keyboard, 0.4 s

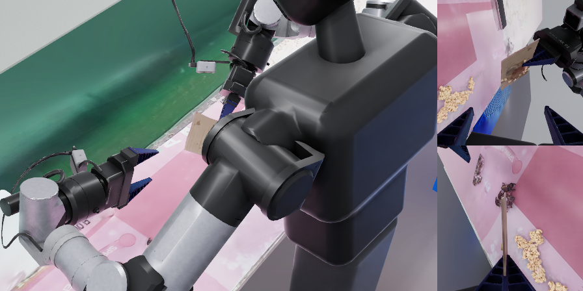R -3 986 1032, -46 58 -68, -11 72 69, 1. L -143 963 898, 61 29 74, 25 -95 17, 74. Camera 1162, 0 71 71, 100 0 0

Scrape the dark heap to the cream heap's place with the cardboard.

R> a10 r9 w10 k21 e13 j2 x1 L> d23 f2 w32 i7 q4 l9 x15
